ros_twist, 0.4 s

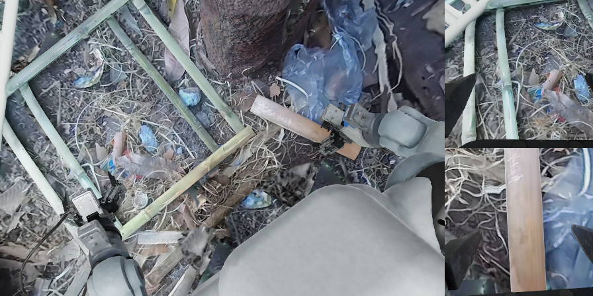R 216 -322 62, 43 24 -87, 47 -88 -1, 89. L 406 206 217, 78 -12 -62, -14 -99 2, 101. Camera 115 47 1452, 14 -10 -98, -59 -81 0

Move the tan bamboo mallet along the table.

right_twist: {linear: {x: -0.046, y: -0.025, z: 0.093}, angular: {x: 0.00, y: 0.00, z: 0.00}}
right_gripper: {position: 0.090}
left_twist: {linear: {x: 0.000, y: 0.000, z: 0.000}, angular: {x: 0.00, y: 0.00, z: 0.00}}
left_gripper: {position: 0.101}
